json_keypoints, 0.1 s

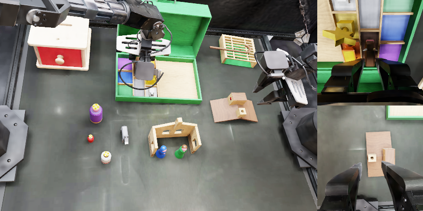R 67 -221 151, 0 34 -94, 100 1 0, 32. L 260 71 37, 18 0 -98, 4 100 0, 19. Camera -260 191 700, 46 -21 -86, -10 -98 19
{"right": {"points": [67.3, -262.0, 263.9, 41.0, -221.3, 151.1, 92.8, -220.9, 151.1]}, "left": {"points": [239.3, 71.6, 155.5, 261.2, 91.0, 37.5, 259.8, 51.5, 37.3]}}

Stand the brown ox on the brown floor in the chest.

{"right": {"points": [67.2, -262.1, 263.9, 41.1, -221.3, 151.1, 92.7, -220.9, 151.1]}, "left": {"points": [239.4, 71.6, 155.5, 261.3, 97.6, 37.5, 259.7, 45.0, 37.3]}}
